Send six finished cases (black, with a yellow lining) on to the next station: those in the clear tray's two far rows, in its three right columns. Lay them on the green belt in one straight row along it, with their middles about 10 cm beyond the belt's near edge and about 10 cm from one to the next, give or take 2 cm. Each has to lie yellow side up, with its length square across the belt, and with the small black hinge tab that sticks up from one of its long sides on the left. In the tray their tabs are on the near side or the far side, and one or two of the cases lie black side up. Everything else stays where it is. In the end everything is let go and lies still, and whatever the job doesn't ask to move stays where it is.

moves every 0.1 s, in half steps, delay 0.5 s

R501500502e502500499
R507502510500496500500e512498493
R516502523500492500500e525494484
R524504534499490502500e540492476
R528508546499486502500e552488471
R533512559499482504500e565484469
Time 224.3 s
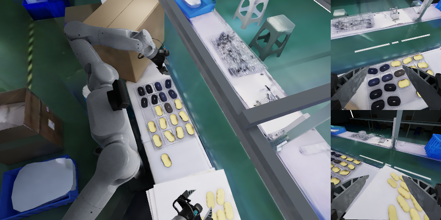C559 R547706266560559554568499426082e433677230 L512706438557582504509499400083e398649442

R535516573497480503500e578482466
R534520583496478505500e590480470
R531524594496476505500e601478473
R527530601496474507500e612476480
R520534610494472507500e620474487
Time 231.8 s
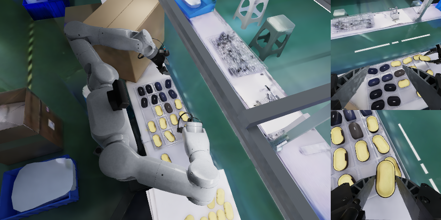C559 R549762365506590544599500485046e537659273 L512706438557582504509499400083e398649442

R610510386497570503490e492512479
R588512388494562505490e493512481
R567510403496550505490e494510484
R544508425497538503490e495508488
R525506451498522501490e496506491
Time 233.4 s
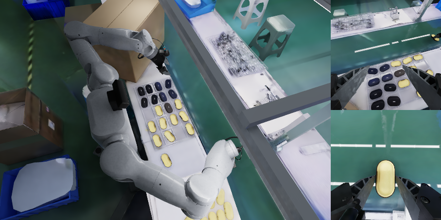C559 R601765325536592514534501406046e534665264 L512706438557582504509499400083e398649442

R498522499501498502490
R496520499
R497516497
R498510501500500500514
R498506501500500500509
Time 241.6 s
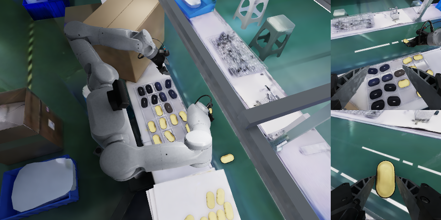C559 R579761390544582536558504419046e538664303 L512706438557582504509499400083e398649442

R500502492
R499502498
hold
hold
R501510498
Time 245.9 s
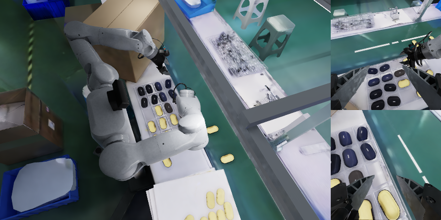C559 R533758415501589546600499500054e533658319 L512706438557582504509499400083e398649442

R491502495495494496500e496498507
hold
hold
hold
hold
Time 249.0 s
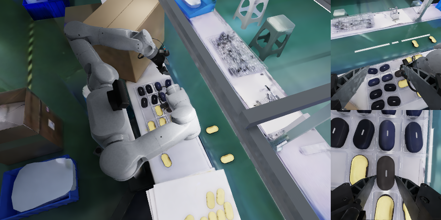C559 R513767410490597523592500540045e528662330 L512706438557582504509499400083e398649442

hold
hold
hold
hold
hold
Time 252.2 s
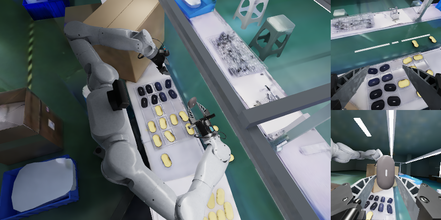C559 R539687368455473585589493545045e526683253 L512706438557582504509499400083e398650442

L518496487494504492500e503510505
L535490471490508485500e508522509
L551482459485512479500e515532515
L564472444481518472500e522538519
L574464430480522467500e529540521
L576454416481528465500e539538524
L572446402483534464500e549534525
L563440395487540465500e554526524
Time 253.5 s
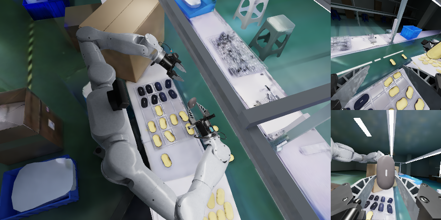C559 R539688368455473585589493545045e525683253 L534694413578554468476480405083e407660448

L487482428514540479500e542464506
L481492443515536485500e535466502
L481498459513528489500e527470499
L485502473512520493500e519476499
L492502485508512494500e511484499
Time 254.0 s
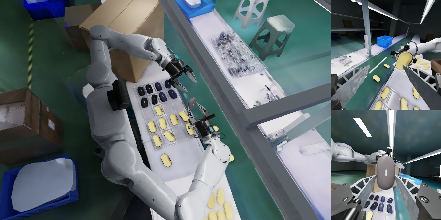C559 R539688368455473585589493545045e525683253 L540682385569534436435491425083e422660453

L499500496503504497500e504494499
hold
hold
hold
hold
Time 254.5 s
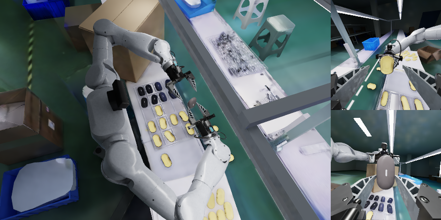C559 R539688368455473585589493545045e525683253 L535680373554534423417506444083e429653453

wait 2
L504506495500500500493
L507512490500500500493
L508514488498500499486
L506516487498500499486
L506514487498500499486
L506510485500500500491
L506508485500500500495
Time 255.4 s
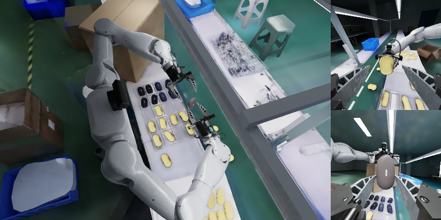C559 R539688368455473585589493545045e525683253 L536681373554535423417507445078e430653453

L504506485
L504506485
L504504485
L503502490498500501493
L499500496498500501493
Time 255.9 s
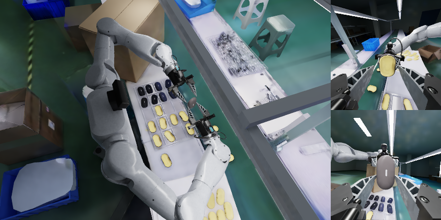C559 R539688368455473585589493545045e525683253 L538684370555534424418508444057e434651453

L499500498499500502486
L501500498500500500486
L500498500500500500486
L500498500498500499486
L500498500498500499493
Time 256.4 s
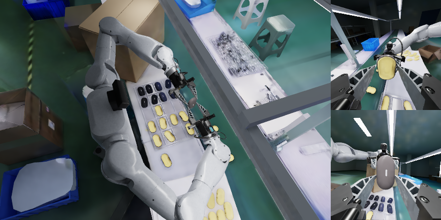C559 R539688368455473585589493545045e525683253 L539685367555534424417507444053e436650453

L500498500500500500493
R499500502500500500517 L500498500500500500493
R500500500500500500517
R500500500500500500512
hold
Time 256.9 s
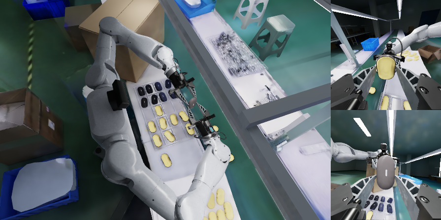C559 R539688368455473585589493545045e525683253 L539685367555534423417507444045e436650453

R506492495 L496492505
R509484490 L493484510
R512478487 L492480514
R513476485 L492480514
R513476485 L490480514
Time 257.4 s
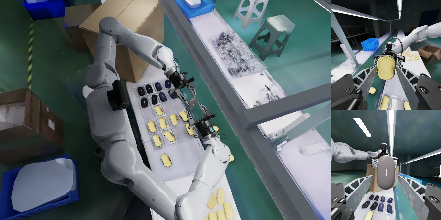C559 R539688368455473585589493545060e525683253 L539685367555534423417507444045e436651453

R513476483 L490478514
R509484490 L493486509
R506492495 L498494501
R502496499
R502496499
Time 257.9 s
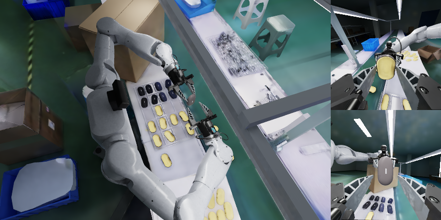C559 R541685365455473585589494545060e525681252 L538681370555534423417507444045e433651453

R502496499
R502496499
R502496499
hold
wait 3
L502506501e502498501
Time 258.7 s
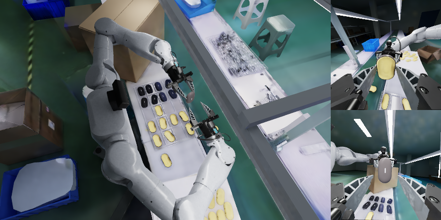C559 R542682364455473585589493545060e525680251 L537679371555534423417507444045e431652453

L509518505507502498490e511496499
L518536509515504498490e523490498
L528554512524506496490e538484498
L533572516530508496490e549482497
L536588519537512496490e558480494
L538600521541516495490e567480490
L537610523545520494490e577480485
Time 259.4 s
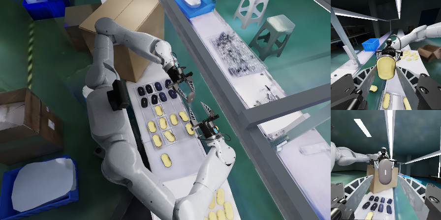C559 R542682364455473585589493545060e525680251 L538682372554537424417511446045e434651453

L536620527552524494490e583482480
L535624529554530493490e589486474
L533626528556536493490e593490466
L530628532557540496490e595496459
L529622531557544496490e594502454
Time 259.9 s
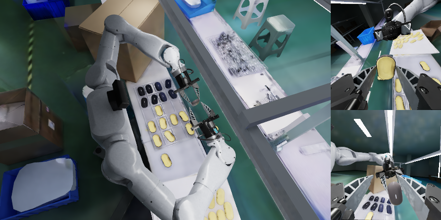C559 R542682364455473585589493545060e525680251 L546700377550555433413530460045e446647451

L528616533558546494490e590508447
L529608531557550496490e587512444
L530598527557550496490e582516438
L533586524556550495490e575520436
L530574517551550498490e566522436
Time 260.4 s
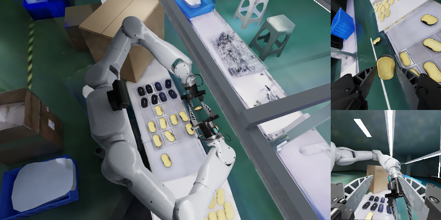C559 R542682364455473585589493545060e525680251 L556730385538580454412546507045e467644443

L533562514546548499490e558524436
L533550509542546498490e549522439
L532540505538540496490e541522445
L529530500532534497490e533520451
L524524496525528499490e526518460
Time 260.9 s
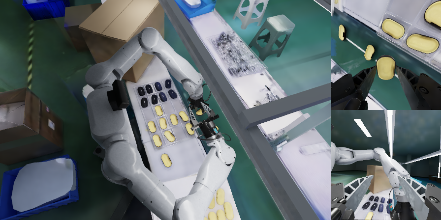C559 R542682364455473585589493545060e525680251 L564753393530594484431533564045e487647430

L518516497519520499490e517514470
L511512499513512499490e512510481
L502508499506506500490e505504491
L499504502
hold
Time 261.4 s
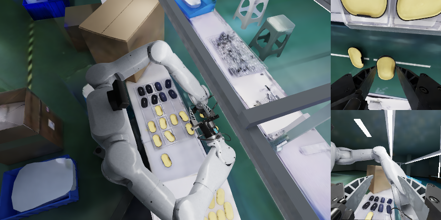C559 R542682364455473585589493545060e525680251 L573763395532595507462506592045e497652416

hold
L498504501
hold
hold
hold
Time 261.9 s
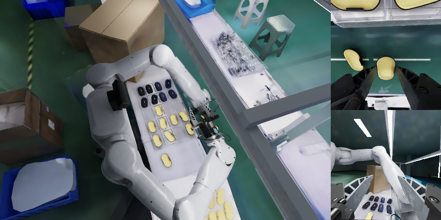C559 R542682364455473585589493545060e525680251 L575764395533594510466502594045e499653413

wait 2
L500508500
L500516500
L502520501498498499490
L502520501
L502520501
L502520501498498499490
L502514501
L501510502
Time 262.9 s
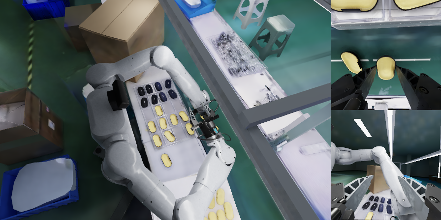C559 R542682364455473585589493545060e525680251 L574767395532594510467501594045e500655412

L504504501498500499514
L504500501500500500508
L501494502
L502488501
L502478501
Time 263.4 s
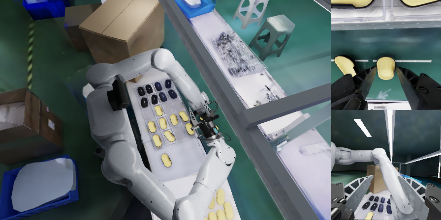C559 R542682364455473585589493545060e525680251 L574771394532594509466503594045e500658412

L502470501
L504464501
L504464501
L504464501
L502466501
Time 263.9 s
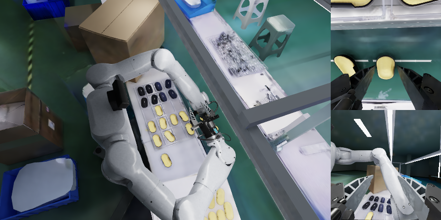C559 R542682364455473585589493545060e525680251 L574770394532594510467502594053e500657412

L502478501
L502490501
L502496501
L502496501
L502496501
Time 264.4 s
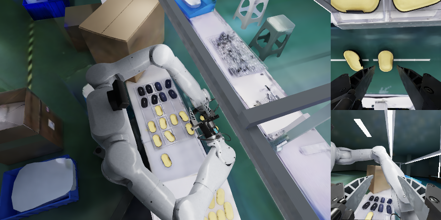C559 R542682364455473585589493545060e525680251 L574763395532594510466502594053e499652413

hold
hold
hold
hold
L496500501498498499500e496498505
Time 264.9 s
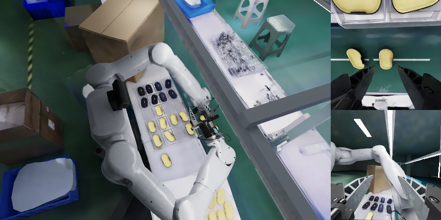C559 R542682364455473585589493545060e525680251 L574762395532594509466502594053e499651414

L484504506493492502500e492496512
L468508511486482506500e488494521
L453510518481472509500e481490530
L440512522476466512500e475488536
L429510521473460513500e469486543
L421508521471452515500e463486548
L416506511466446517500e457486550
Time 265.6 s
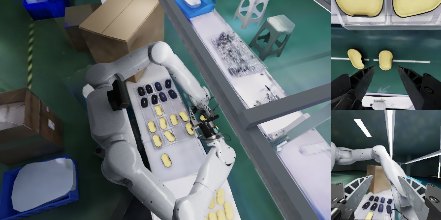C559 R542682364455473585589493545060e525680251 L571762395530595506460507591053e497650417

L413502506463444519500e452488553
L415496500463442519500e448488552
L419492493465440519500e444490549
L423488486465442521500e446492545
L428484481467444522500e444494542
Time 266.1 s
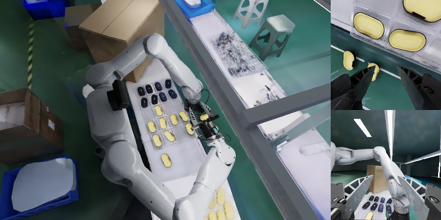C559 R542682364455473585589493545060e525680251 L555764398519598491430520568053e490647426

L435482481469448520500e446496536
L445480476472454519500e449498531
L452482478474460518500e455500527
L462484479479468515500e463500521
L471490485487476511500e473500515
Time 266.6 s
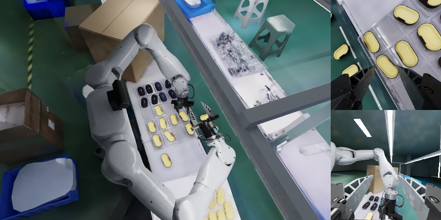C559 R542682364455473585589493545060e525680251 L533761394513593465402517509053e476645438

L484494491492486506500e483500508
L492498498497494503500e493500504
hold
hold
hold
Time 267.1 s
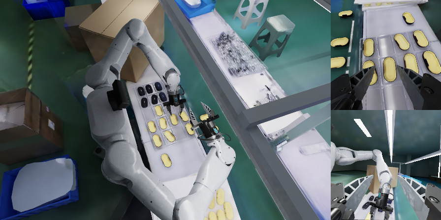C559 R542682364455473585589493545060e525680251 L523757388515585450403502474053e466645444

hold
L496514501
L495524503
L495524503500502500500
L497524503
L497530503
L497524503
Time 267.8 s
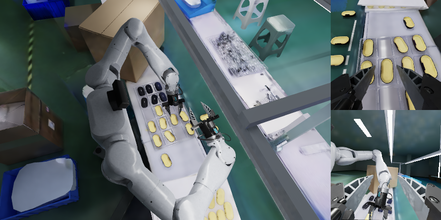C559 R542682364455473585589493545060e525680251 L522757388515585449404500472053e465645445

L495524503501504502500
L498530501
L498524501
L498524499
L500526500
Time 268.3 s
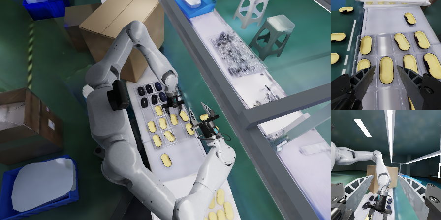C559 R542682364455473585589493545060e525680251 L521762388515585449404500472053e467648445

L498520499
L500518500
L502520501
L500518500
L501510498501502498493
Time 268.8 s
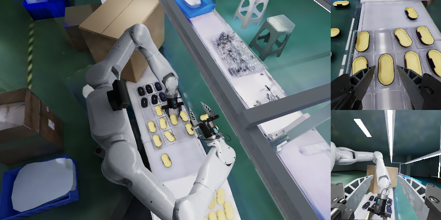C559 R542682364455473585589493545060e525680251 L521768389514585449404499473053e470651444

L501504498501502498493
L501502498500502500486
L499502498500500500486
L501490498500500500486
L498478499500502500493
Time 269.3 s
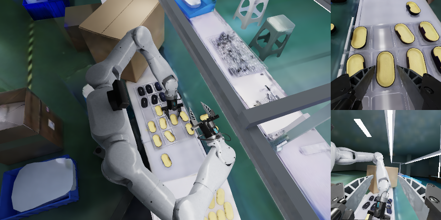C559 R542682364455473585589493545060e525680251 L521771389514585449404500473050e471653444

L502470501501500498493
L501470502500500500493
L499470502
L501470502
L501482502
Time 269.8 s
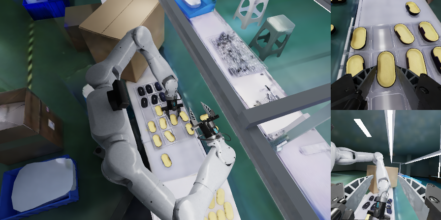C559 R542682364455473585589493545060e525680251 L520770389513585449403500474045e471652444

L501494502
hold
hold
L506500502501496498490e498500501
L525496501497486495490e498502501
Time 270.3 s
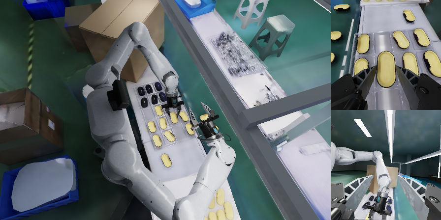C559 R542682364455473585589493545060e525680251 L521763389513585449403500474045e468648445

L547492503493476494490e499506502
L568490509494466492490e502508501
L588490521495454490490e504512501
L597488532493446490490e504514501
L600490550493440490490e504516501
L597492567495436490490e504518501
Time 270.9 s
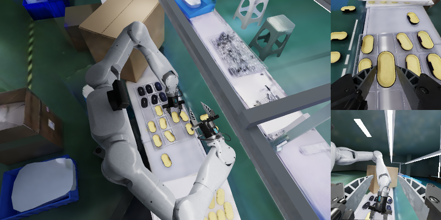C559 R542682364455473585589493545060e525680251 L525762389520583448406501465045e468649445

L589496582495432494490e502518501
L575500594496430499490e502518501
L556504601498430501490e502518501
L535510604496432505490e501518502
L515518598496434507490e502518501
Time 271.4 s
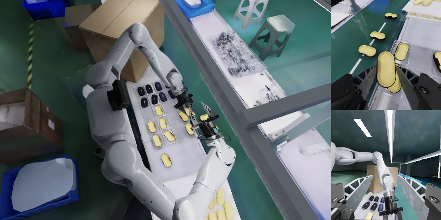C559 R542682364455473585589493545060e525680251 L548759398548578460431505427045e468651445

L501520592497440510490e502516501
L488522578498448514490e502516501
L481520565498456514490e502514501
L480518548497464510490e500512500
L480516534498474508490e500508500
